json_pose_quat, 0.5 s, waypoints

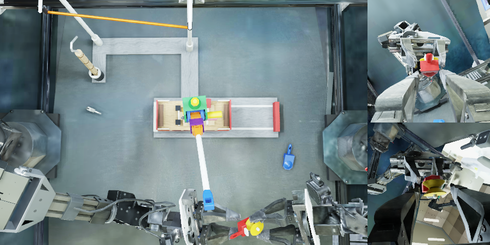R -163 -136 243, -11 89 -45, -79 -35 -51, 42. L -162 -96 229, -1 -94 35, -87 -16 -46, 25. Camera -3 4 857, 8 2 -100, 1 -100 -2
{"right": {"position": [-0.163, -0.136, 0.243], "rotation": [0.449, -0.775, 0.350, 0.273], "gripper": 0.042}, "left": {"position": [-0.162, -0.096, 0.229], "rotation": [0.420, 0.285, -0.495, 0.705], "gripper": 0.025}}

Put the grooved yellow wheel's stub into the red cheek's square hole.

{"right": {"position": [-0.161, -0.150, 0.251], "rotation": [0.452, -0.775, 0.347, 0.273]}, "left": {"position": [-0.163, -0.096, 0.228], "rotation": [0.421, 0.287, -0.492, 0.706], "gripper": 0.000}}
